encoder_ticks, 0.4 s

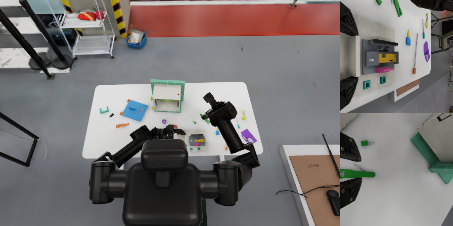R joints -28 -33 24 -102 12 74 57, 526 -253 68, 35 29 -89, 67 -74 3, 31. L joints -22 24 -52 -90 7 16 -44, 361 -126 13, 2 -86 -50, -100 -2 0, 70. Camera -122 -30 1256, 49 1 -87, 1 -100 -1
1725,1667,2318,888,2185,2885,2701,31,1794,2316,1462,1019,2125,2235,1545,70

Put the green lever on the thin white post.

1733,1699,2272,916,2177,2877,2677,32,1794,2316,1462,1019,2125,2235,1545,29
